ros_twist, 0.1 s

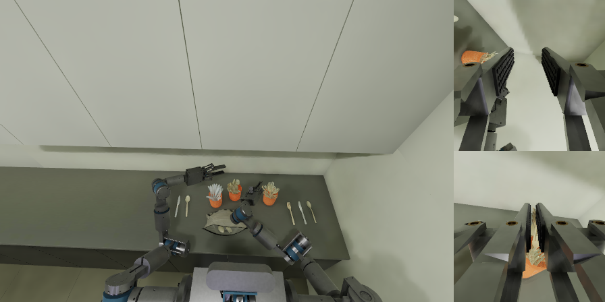R 640 -153 229, 81 -44 -39, -26 -86 43, 6. L 612 84 409, 51 -80 -31, 25 -20 95, 34. Camera -41 18 1283, 67 4 -74, 5 -100 -1

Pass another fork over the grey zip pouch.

right_twist: {linear: {x: -0.017, y: 0.003, z: 0.040}, angular: {x: 0.06, y: -0.13, z: 0.00}}
right_gripper: {position: 0.000}
left_twist: {linear: {x: 0.000, y: 0.000, z: 0.000}, angular: {x: 0.00, y: 0.00, z: 0.00}}
left_gripper: {position: 0.036}
